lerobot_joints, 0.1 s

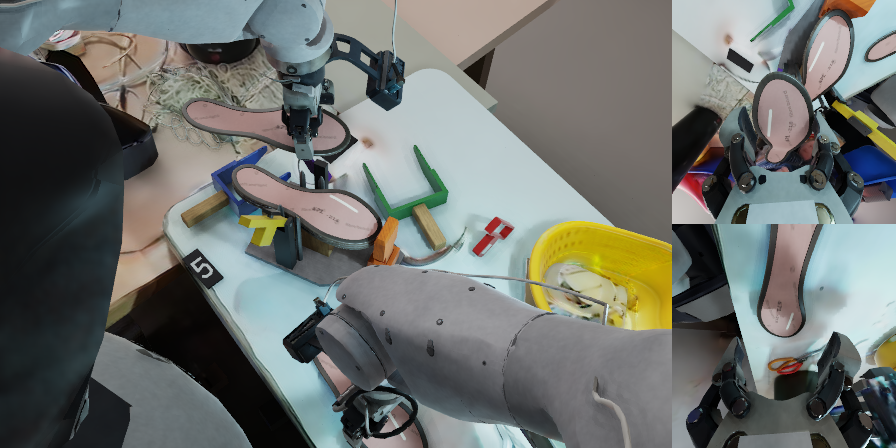R joints -140 70 127 -125 21 5 50, 289 -131 122, 4 -5 -100, 96 -26 5, 103. L joints -30 -83 54 -65 -36 -32 -57, 529 124 235, 7 -3 -100, -90 -44 -5, 80. Camera 16 -229 986, 46 28 -84, 52 -85 0
{"right_j1.pos": -140.0, "right_j2.pos": 69.8, "right_j3.pos": 127.2, "right_j4.pos": -124.7, "right_j5.pos": 20.6, "right_j6.pos": 4.8, "right_j7.pos": 50.0, "right_grip.pos": 81, "left_j1.pos": -30.4, "left_j2.pos": -82.6, "left_j3.pos": 54.2, "left_j4.pos": -65.1, "left_j5.pos": -36.5, "left_j6.pos": -32.4, "left_j7.pos": -57.3, "left_grip.pos": 64}

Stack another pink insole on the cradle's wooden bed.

{"right_j1.pos": -140.6, "right_j2.pos": 69.7, "right_j3.pos": 125.8, "right_j4.pos": -125.6, "right_j5.pos": 20.1, "right_j6.pos": 6.0, "right_j7.pos": 49.8, "right_grip.pos": 82, "left_j1.pos": -31.2, "left_j2.pos": -86.2, "left_j3.pos": 51.8, "left_j4.pos": -69.8, "left_j5.pos": -33.5, "left_j6.pos": -32.6, "left_j7.pos": -53.8, "left_grip.pos": 31}
